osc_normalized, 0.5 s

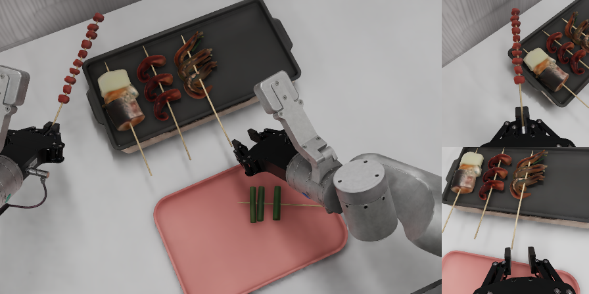R 388 -18 106, 68 27 -69, 26 -96 -12, 24. L 506 253 138, 57 -43 -71, -60 -80 1, 3. Camera 153 123 913, 29 -12 -95, -38 -93 0

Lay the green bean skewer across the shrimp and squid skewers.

[-0.280, -0.248, -0.056, -0.072, -0.036, 0.346, 0.30, 0.006, -0.081, -0.027, -0.009, -0.008, -0.365, 1.00]
